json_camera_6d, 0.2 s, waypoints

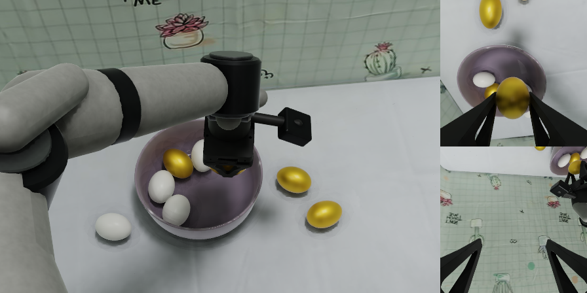R 274 -25 547, -18 -34 92, -98 16 -14, 89. L 12 19 810, 0 54 84, -5 84 -54, 43. Camera 848, 0 -54 -84
{"right": {"position": [0.274, -0.025, 0.547], "rotation": [0.103, 0.928, 0.357, -0.978, 0.160, -0.135], "gripper": 0.089}, "left": {"position": [0.012, 0.019, 0.810], "rotation": [0.999, 0.043, -0.024, -0.050, 0.840, -0.541], "gripper": 0.043}}

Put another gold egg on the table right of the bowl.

{"right": {"position": [0.274, -0.025, 0.547], "rotation": [0.103, 0.928, 0.357, -0.978, 0.160, -0.135], "gripper": 0.089}, "left": {"position": [0.066, 0.046, 0.808], "rotation": [0.998, 0.053, -0.025, -0.058, 0.839, -0.541], "gripper": 0.000}}
